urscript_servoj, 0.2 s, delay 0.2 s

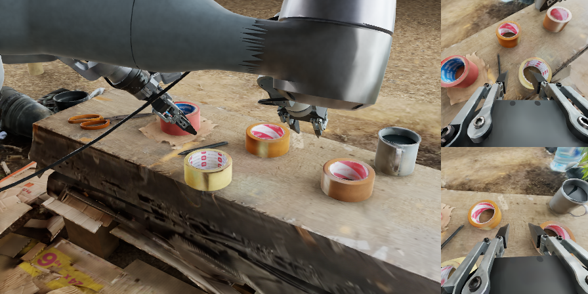R joints 12 22 -65 98 103 -26 26, 606 -335 97, 64 7 -76, 11 -99 0, 43. L joints 11 -66 44 -108 -94 43 -57, 485 -117 102, 53 -41 -74, -62 -79 0, 44. Camera -258 -671 561, 74 47 -48, 54 -84 0
servoj([0.2128, 0.3815, -1.1364, 1.7058, 1.7923, -0.4523, 0.4484]) # right
rq_move(148) # right
servoj([0.1970, -1.1543, 0.7632, -1.8871, -1.6467, 0.7544, -0.9864]) # left
rq_move(143) # left

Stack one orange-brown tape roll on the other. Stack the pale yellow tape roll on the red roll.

servoj([0.2161, 0.2891, -1.1420, 1.6536, 1.7506, -0.4678, 0.3431]) # right
rq_move(145) # right
servoj([0.0869, -1.2009, 0.8430, -1.8112, -1.7260, 0.7320, -0.9667]) # left
rq_move(144) # left
